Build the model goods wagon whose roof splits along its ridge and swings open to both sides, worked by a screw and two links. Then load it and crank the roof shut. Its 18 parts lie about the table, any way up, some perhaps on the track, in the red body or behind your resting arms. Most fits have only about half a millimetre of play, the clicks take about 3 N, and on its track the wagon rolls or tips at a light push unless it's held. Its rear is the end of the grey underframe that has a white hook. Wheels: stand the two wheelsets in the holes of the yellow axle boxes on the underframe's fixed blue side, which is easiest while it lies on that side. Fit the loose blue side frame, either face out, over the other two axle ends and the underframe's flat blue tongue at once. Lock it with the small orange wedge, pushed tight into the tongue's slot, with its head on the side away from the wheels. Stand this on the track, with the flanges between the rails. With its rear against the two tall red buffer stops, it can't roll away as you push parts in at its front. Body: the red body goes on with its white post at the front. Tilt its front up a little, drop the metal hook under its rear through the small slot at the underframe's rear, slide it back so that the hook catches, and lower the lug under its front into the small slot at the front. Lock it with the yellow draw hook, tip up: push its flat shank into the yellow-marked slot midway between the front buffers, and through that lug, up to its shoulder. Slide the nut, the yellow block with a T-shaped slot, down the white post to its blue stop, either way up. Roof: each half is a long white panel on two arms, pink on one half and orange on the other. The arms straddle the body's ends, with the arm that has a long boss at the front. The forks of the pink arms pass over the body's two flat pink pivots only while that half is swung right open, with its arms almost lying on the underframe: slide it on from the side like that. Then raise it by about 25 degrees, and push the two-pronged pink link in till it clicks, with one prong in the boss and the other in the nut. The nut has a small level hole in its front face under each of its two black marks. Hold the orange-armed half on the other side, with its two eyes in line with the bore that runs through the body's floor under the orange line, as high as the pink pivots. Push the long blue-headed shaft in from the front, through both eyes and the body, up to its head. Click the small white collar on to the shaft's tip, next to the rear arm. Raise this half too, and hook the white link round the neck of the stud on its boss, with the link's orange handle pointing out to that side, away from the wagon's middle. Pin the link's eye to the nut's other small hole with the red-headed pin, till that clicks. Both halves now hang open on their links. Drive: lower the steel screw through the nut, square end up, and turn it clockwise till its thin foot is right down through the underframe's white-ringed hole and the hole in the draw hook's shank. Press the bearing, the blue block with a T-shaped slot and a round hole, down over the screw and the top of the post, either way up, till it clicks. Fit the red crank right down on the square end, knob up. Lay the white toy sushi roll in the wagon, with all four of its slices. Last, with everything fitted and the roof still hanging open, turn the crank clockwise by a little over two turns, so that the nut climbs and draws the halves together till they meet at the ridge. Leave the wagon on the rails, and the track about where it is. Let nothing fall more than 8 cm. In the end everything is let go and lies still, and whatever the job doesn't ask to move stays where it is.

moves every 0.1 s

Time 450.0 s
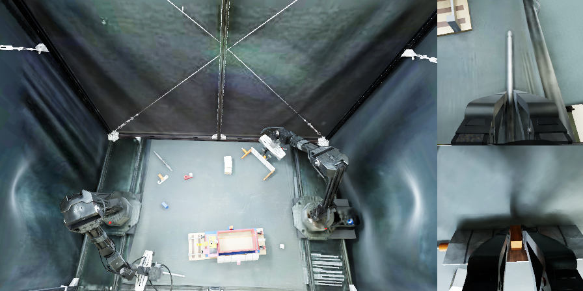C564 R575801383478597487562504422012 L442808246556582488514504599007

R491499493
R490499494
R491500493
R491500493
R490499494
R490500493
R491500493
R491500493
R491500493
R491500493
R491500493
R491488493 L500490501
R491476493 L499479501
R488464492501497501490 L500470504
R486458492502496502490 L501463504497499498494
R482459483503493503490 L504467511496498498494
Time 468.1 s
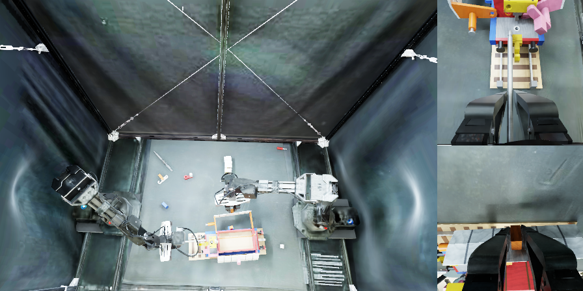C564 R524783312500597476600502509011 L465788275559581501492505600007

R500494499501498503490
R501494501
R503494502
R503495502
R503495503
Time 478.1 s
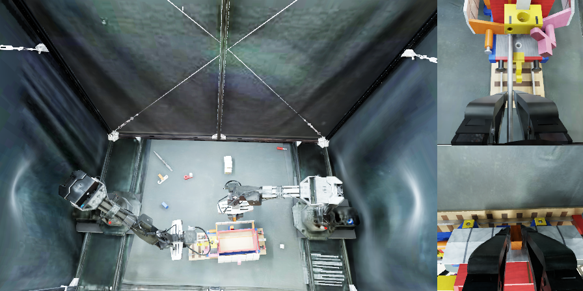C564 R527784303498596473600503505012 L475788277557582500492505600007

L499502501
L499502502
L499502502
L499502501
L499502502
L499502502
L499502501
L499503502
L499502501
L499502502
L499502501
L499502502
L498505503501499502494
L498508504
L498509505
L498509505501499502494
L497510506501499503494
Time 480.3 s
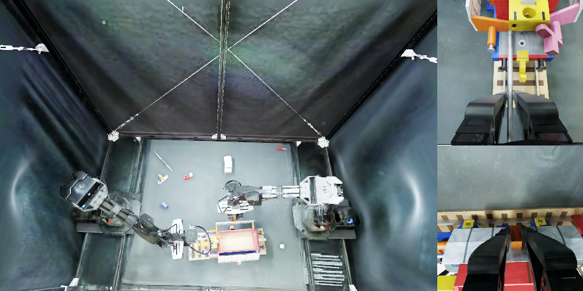C564 R527784303498596473600503505012 L475789278555583502491504600007

hold
hold
hold
L501501497
L502502494
L501502494
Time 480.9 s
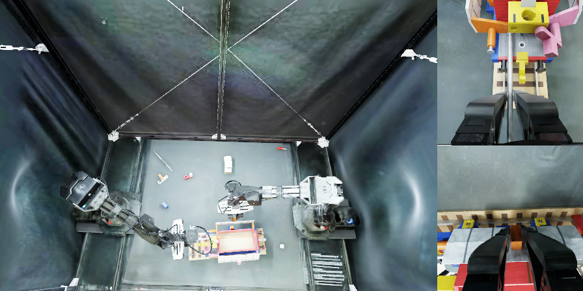C564 R527784303498596473600503505012 L476789277555583502491503600007

L499503496
L498502499
L499500500
L498501501
hold
hold
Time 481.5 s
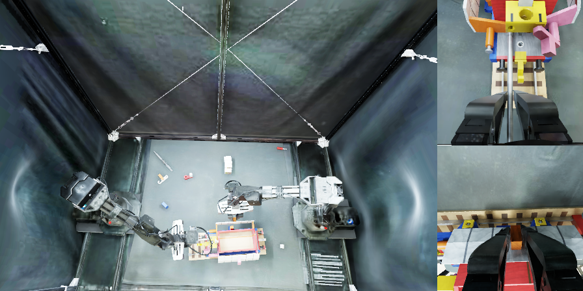C564 R527784303498596473600503505012 L476789277555584502491503600007

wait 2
L502501500
L504502501
L506501501
L506502501
L506502502
L506502501
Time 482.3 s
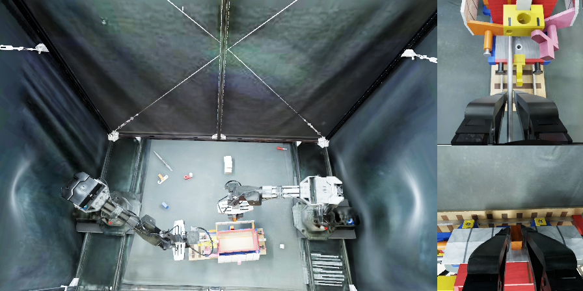C564 R527784303498596473600503505012 L477789277555583502492503600007

L506502502
L506502501
L505502501
L503502501
L501501501
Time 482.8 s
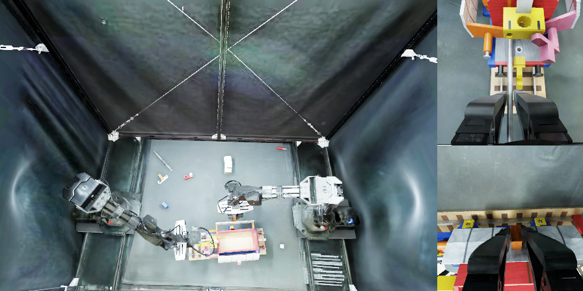C564 R527784303498596473600503505012 L478789277555584502492503600007

L501500501500500499494
hold
hold
hold
hold
L503501501
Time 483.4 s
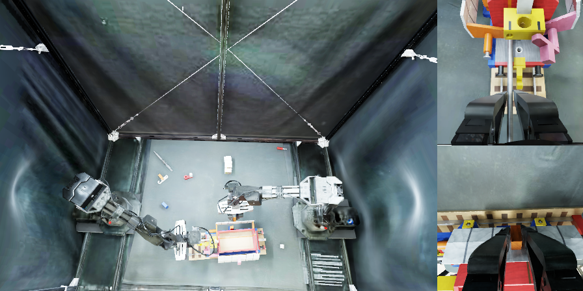C564 R527784303498596473600503505012 L479789277555583502492503600007

L506501502
L506501502
L508501502
L509500502
L509499502
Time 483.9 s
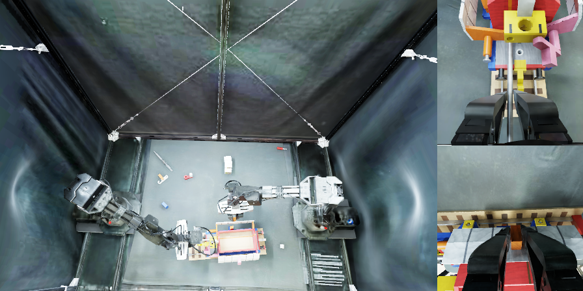C564 R527784303498596473600503505012 L480790277556583502492503600007

L505500501
L503499501
L501498501
L501498501
hold
L502498501
hold
L502498501
L501499501
L501499501
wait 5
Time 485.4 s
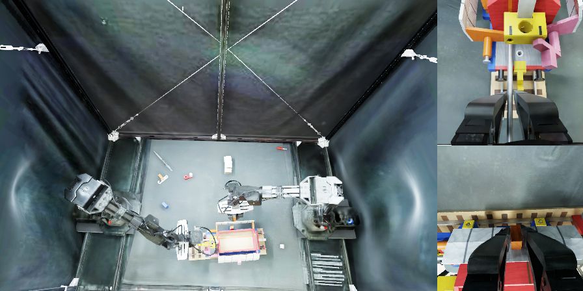C564 R527784303498596473600503505012 L480790277555583502492503600007

L501499501
hold
L501498501
L506499502
L511501502
L513501503
L513501502
L512502502
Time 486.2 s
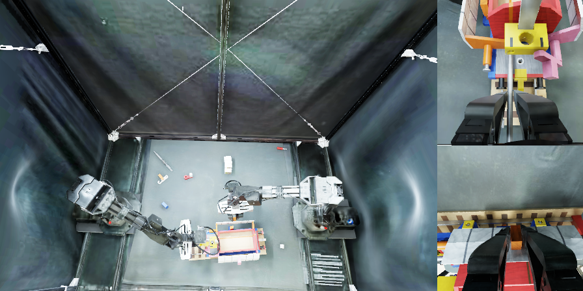C564 R527784303498596473600503505012 L484789277555583502492503600007

L513502502
L513501502
L512501503
L510500502
L509500502
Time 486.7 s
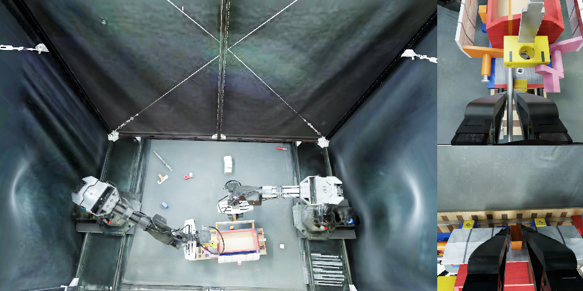C564 R527784303498596473600503505012 L488790278555583502492504600007

L510500502
L510500502
L507500502
L504501502
L502499501
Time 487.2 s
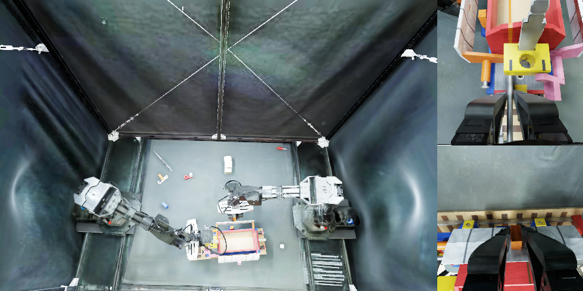C564 R527784303498596473600503505012 L490790278555583502492504600007

L500499501
hold
L501498501
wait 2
L501498501
hold
L501499501500500499523
L500500501500500500523
L500499501500500500517
L500499498
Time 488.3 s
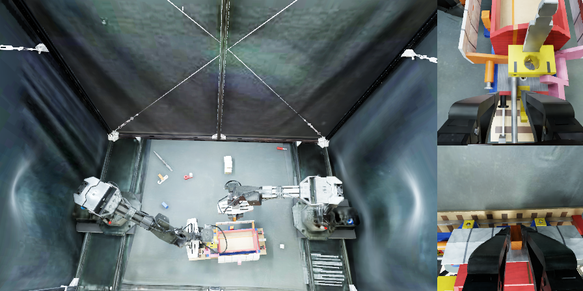C564 R527784303498596473600503505012 L491790279555583502491503600028

L499499497
L499499497
L499500497
L490498496
L480497495
L469499494499501497500
L462503492500502495500
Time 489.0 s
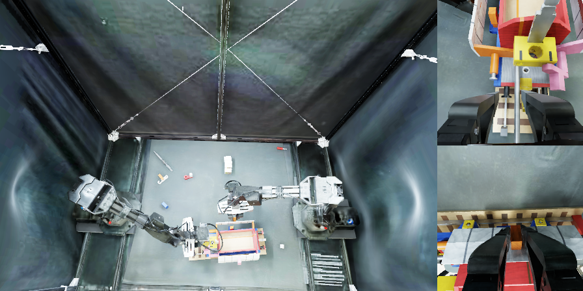C564 R527784303498596473600503505012 L485788280558582503488505599028

L459507490501503494500
L458508491502504493500
L460508492502504493500
L464508494503504495500
L470508496503504496500
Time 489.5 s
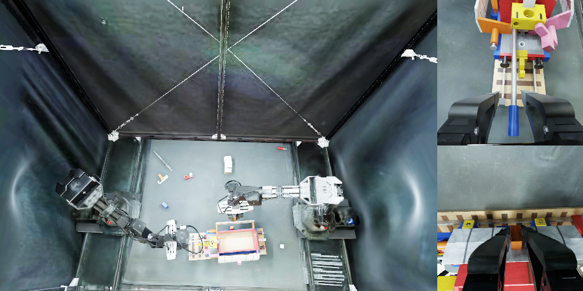C564 R527784303498596473600503505012 L472789277566575502489507599028

L479508497503503498500
L482508498503503499500
L482508499503502499500
L482507498
L483507498502502500500
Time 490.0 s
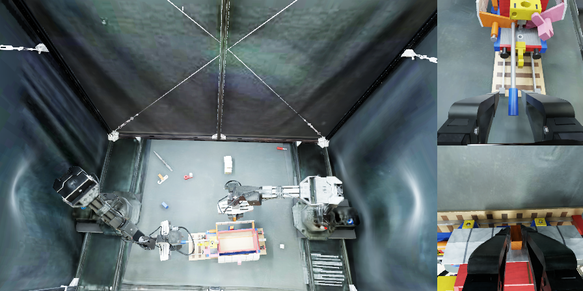C564 R527784303498596473600503505012 L466789277570571502490506599028

L484508498502502500500
L484508500
L485508499502502499500
L486508500
L489507499502502501500
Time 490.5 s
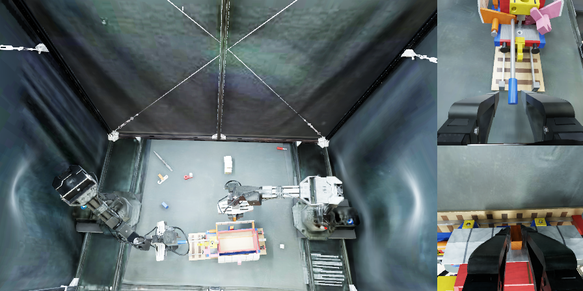C564 R527784303498596473600503505012 L463790276572569502491507599028

L492507500502502501500
L493507500
L493507501502501502500
L492507501502501502500
L493507501502501502500
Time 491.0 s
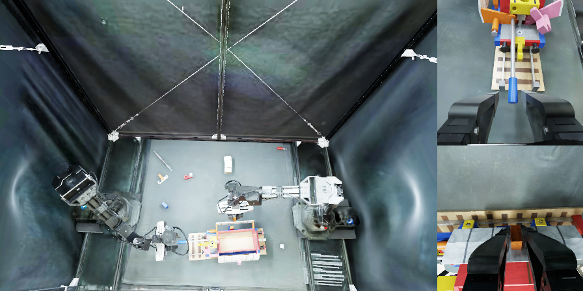C564 R527784303498596473600503505012 L462790276572569502490507599028

L493507500502502502500
L493507500502502502500
L493507500502502502500
L493507500502502502500
L493507500502502501500
L493507500502502501500
L493507501502501502500
L493507501502501502500
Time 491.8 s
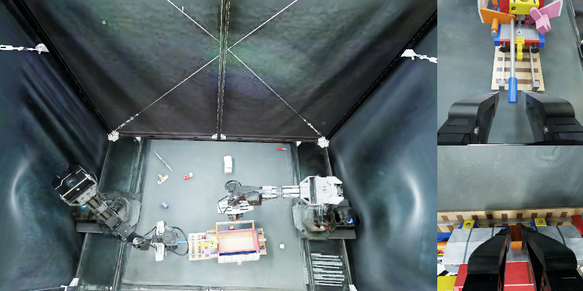C564 R527784303498596473600503505012 L462790276572569502491507599028

L493507500502501502500
L494507500502501502500
L494507500502502502500
L494507500502502502500
L494506499502502501500
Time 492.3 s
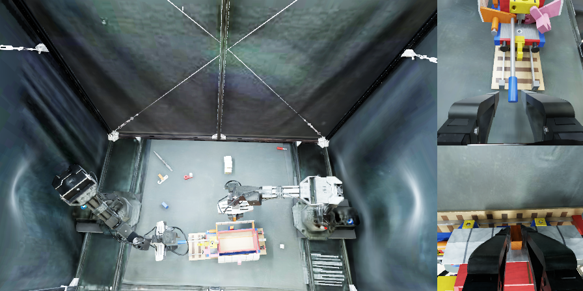C564 R527784303498596473600503505012 L462790276572569502491507599028

L494506500502502501500
L494506500502502501500
L494507501502501502500
L494506500
L491511501503501502500
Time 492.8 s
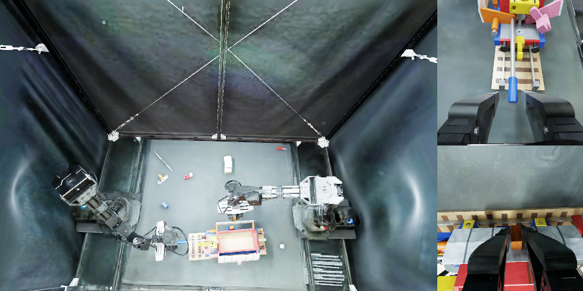C564 R527784303498596473600503505012 L462790276572569502491507599028

L490513501503502502500
L488516501503502503500
L489514501503502503500
L489514502503502503500
L490514502503502502500
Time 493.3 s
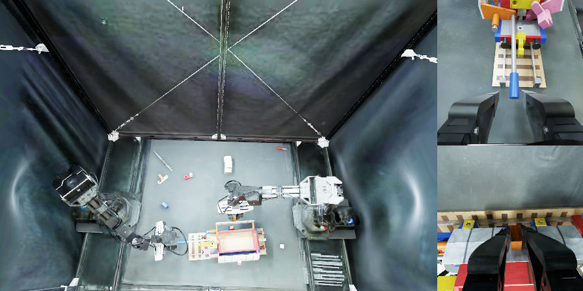C564 R527784303498596473600503505012 L461792277572569502491506599028

L490514502503502502500
L491511501503502502500
L493507500502501502500
L495505499
L495506499502501502471
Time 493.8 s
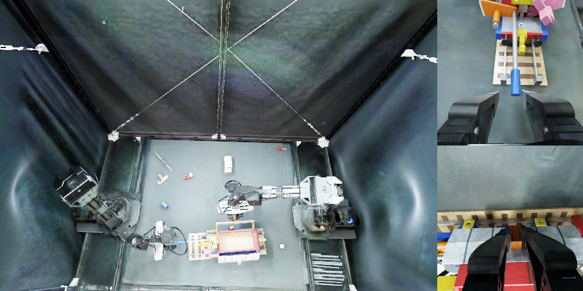C564 R527784303498596473600503505012 L460793277572570502491506599022

L496505499501502501471
L496505499501502501485
L496505500502501501490
L495505500502501501491
L495505500502501501491
L496505500
L495505501
L495505501
L495506501
L495505501
L495505501
L495506501
L496505501
L496505500
L496505500
L495505501
L496505500
L496505500
L498504501502501502491
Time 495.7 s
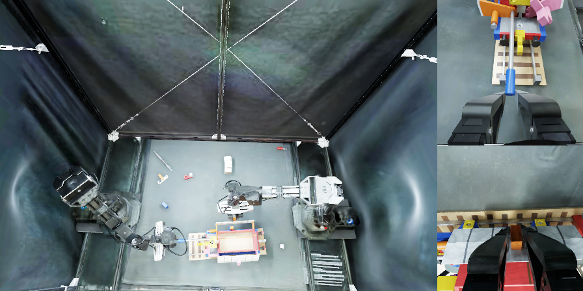C564 R527784303498596473600503505012 L460792277572569502492506599010

L502503501502501503491
L504499500501501503491
L506495499499500502491
L506494500
L508495500
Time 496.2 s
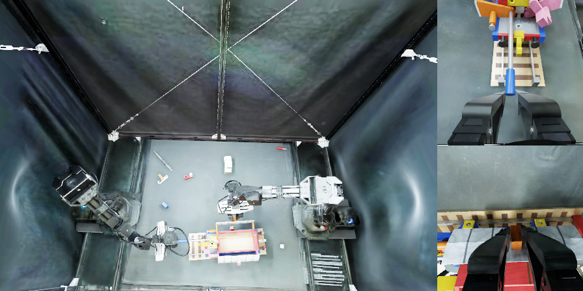C564 R527784303498596473600503505012 L462791276569572501492506600010

L512498502501500501491
L514502504502499502491
L517502505
L518501505502499500491
L517500505
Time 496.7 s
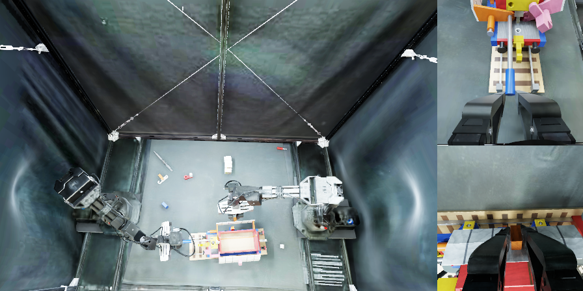C564 R527784303499596473600503506012 L467791276568573500493506600010

L517500505
L516501505
L515501506
L512501506
L511501506
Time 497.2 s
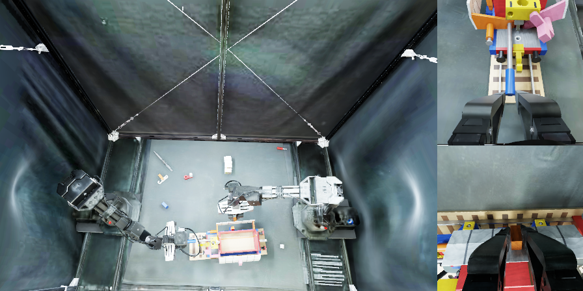C564 R527784303499596473600503506012 L471791276568573500493506600010

L512501505
L512501506
L509501506
L506501505
L504501506
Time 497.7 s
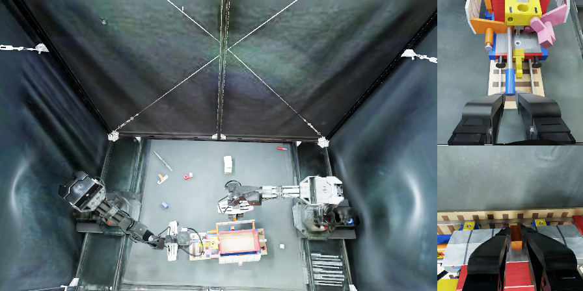C564 R527784303499596473600503505012 L474791276568573500494506600010

L503500505
L502500505
L502500505
L502499505
L502500505
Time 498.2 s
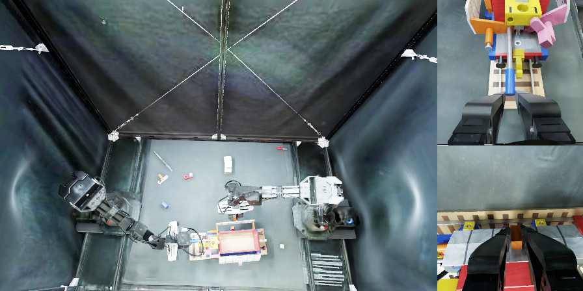C564 R527784303499596473600503505012 L474791276568573500494505600010

L502500505
L502500504
L502500505
L502500505
L502500505
L502500505
L502500505
L502500505
L502500505
L502500505
L502500505
L501499506
L500499508500498499491
L499499509
L499500510
L499500509
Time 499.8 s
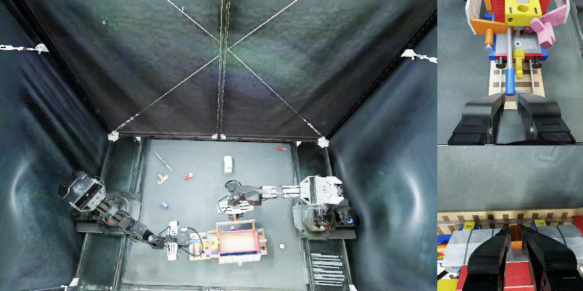C564 R527784303499596473600503505012 L474791276569573500494506600010

L499500508
L499502508
L500502507501498500491
L499502507
L499502507
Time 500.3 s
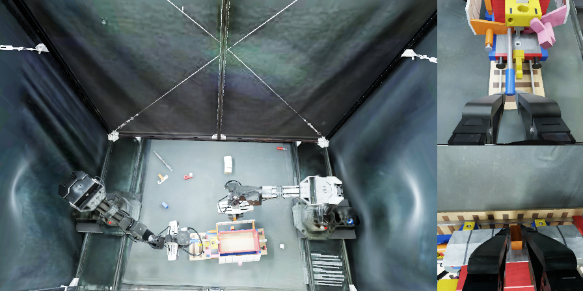C564 R527784303499596473600503505012 L474791276569572500494506600010

L499502507
L500501506
L499501507
L499502507
L499502507
L499502507
L499502507
L499502507
L499502507
L499502506
L500501506
L499502507
L499502507
L499502507
L499503505501498501515
L499503502501498501515
L499503501501498501512
L498504498
L492503498
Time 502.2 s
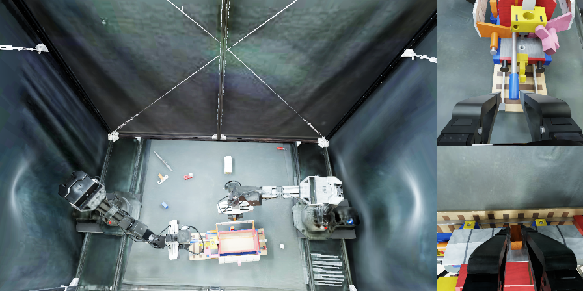C564 R527784303498596473600503505012 L475790278569572502491506599024

L488502498
L488502498
L486504498
L485506498
L486507497
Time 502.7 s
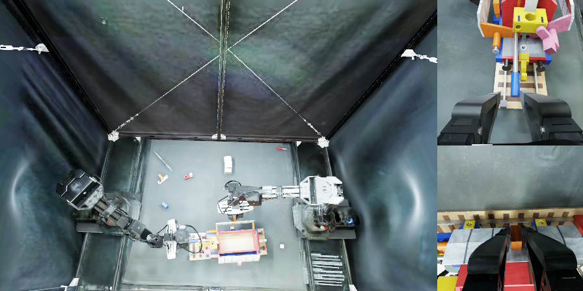C564 R527784303498596473600503505012 L473789278570572503490506599024

L486506496
L484507497
L485507497
L488507496
L491507496
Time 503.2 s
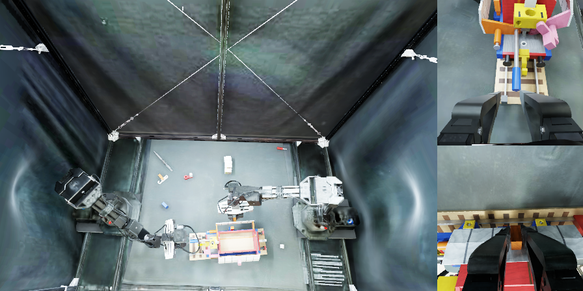C564 R527784303498596473600503505012 L471789278570572503490505599024

L492507496
L493508496
L493508496501502502476
L494507496501503501476
L493508496501502502489
L492509496501502502500
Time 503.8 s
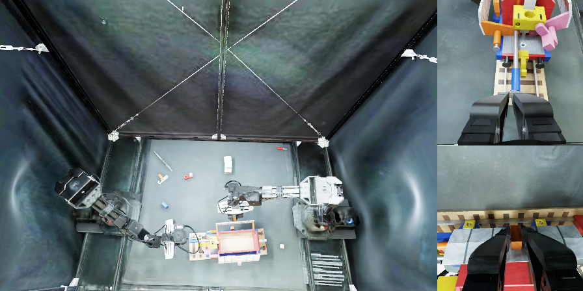C564 R527784303498596473600503505012 L471789278570571503490506599000

L492509497501502502500
L492509497501502503500
L492509497501502503500
L491509497501502503500
L492509498502502502500
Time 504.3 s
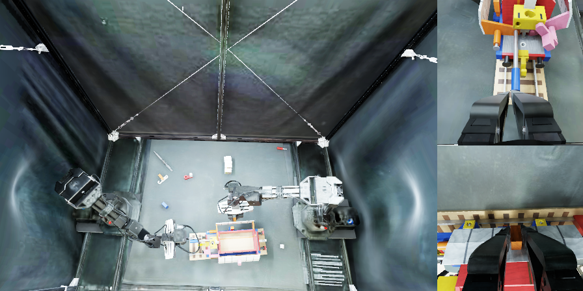C564 R527784303498596473600503505012 L471789278570571502490506599000

L492509498501502502500
L492508497502502502500
L492508497501502503500
L492509497501502503500
L493508496501502502500
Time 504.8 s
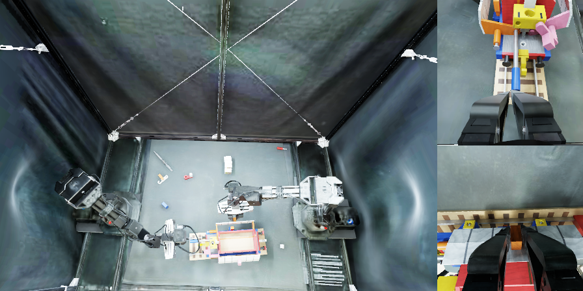C564 R527784303498596473600503505012 L471789278570571502490506599000

L493508498501502502500
L493508497501502502500
L492508497501502502500
L492508497501502502500
L492508498501502502500
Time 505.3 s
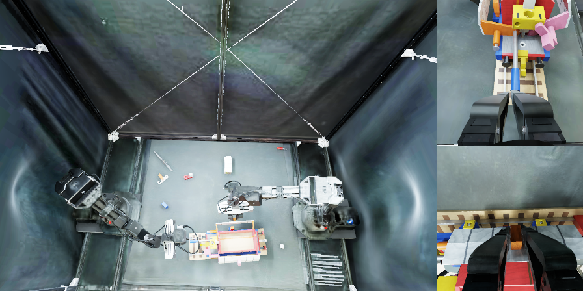C564 R527784303498596473600503505012 L471789278570571502491506599000

L492508497501502503500
L493508498501501503500
L493507498
L493508498
L494507497
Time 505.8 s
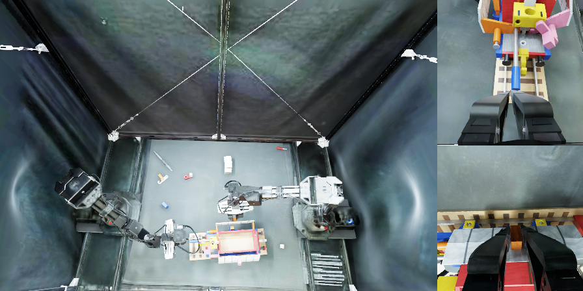C564 R527784303498596473600503505012 L471789278570572502490506599000

L493508497502502502500
L493507497
L494507497
L494507497
L494507496
L494507496
L494507496
L494509494501502502500
L495510491501503502500
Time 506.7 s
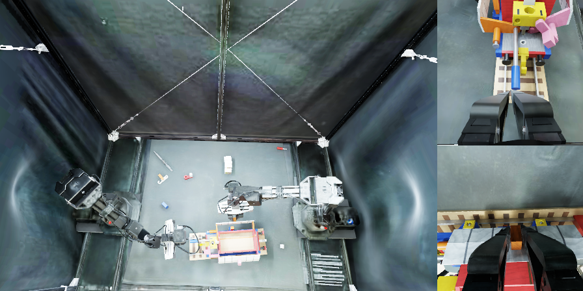C564 R527784303498596473600503505012 L470790278569572503491505599000

L496510493501502502500
L496508495
L497505495
L497502497
L498501498
